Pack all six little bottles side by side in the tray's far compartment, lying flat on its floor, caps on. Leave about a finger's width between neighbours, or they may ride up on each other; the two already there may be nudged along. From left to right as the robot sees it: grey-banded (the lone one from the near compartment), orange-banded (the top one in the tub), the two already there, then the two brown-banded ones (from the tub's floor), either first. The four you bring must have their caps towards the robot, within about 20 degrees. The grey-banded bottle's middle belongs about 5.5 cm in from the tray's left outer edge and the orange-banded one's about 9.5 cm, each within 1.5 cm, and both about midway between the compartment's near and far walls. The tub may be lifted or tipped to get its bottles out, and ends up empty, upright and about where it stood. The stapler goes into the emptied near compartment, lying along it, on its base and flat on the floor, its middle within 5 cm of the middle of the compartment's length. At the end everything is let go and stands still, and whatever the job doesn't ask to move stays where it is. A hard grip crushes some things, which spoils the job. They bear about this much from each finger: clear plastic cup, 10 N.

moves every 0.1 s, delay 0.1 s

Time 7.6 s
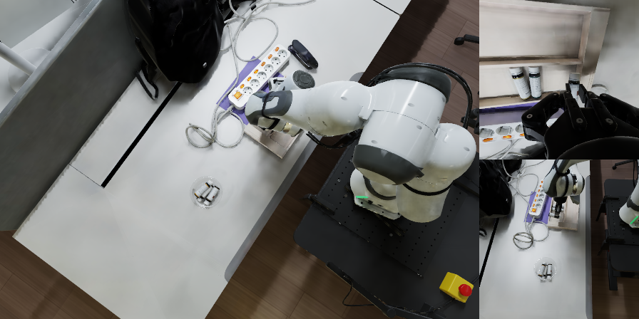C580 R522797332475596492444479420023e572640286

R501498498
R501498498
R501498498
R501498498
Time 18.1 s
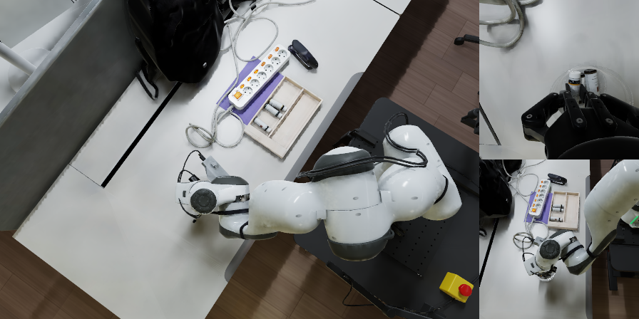C580 R466804270489598518566521428023e554659252

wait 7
R505495500
R508490500500500501490
R511474498500500503490
R513457496500500505490
R514440494500500507490
R515428493500501508490
R516431494500501508490
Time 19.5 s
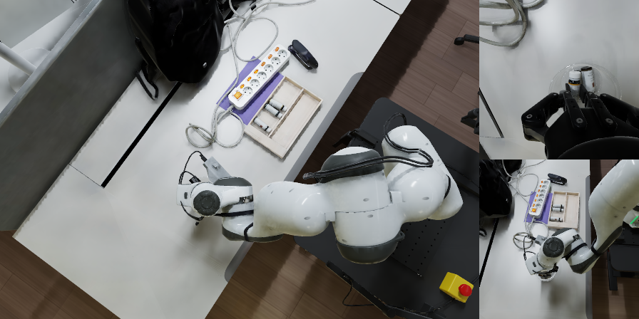C580 R467799269487598517567522429023e557656251

R518440495499502506490
R518459499499502504490
R516474503499502502490
R518484512499506501490
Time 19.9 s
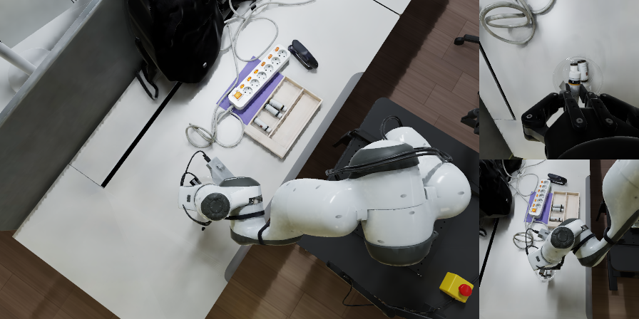C580 R469783265480597517565525429023e568645252

R520488519499509501490
R529489535496516502490
R537488546494522503490
R548487560491530505490
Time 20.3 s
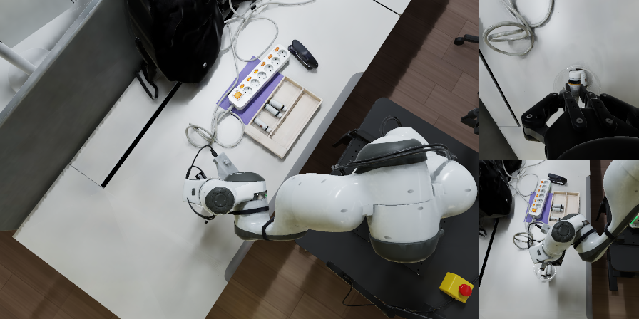C580 R474783271483597517559524423023e570643254

R556486569489535507490
R561486573488538509490
R564486574488540510490
R565486572488541511490
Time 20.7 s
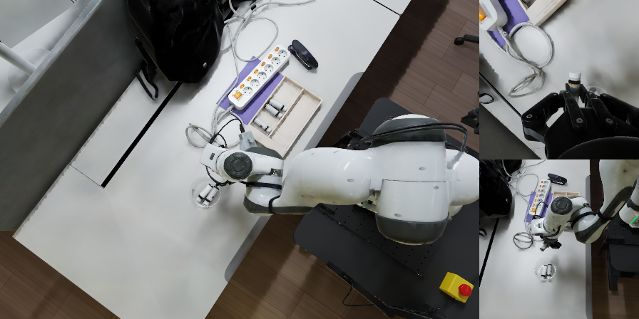C580 R487783293484598515529519406023e574638263

R565486570489541512490
R563487569490542513490
R562487568491541514490
R557488564493538514490
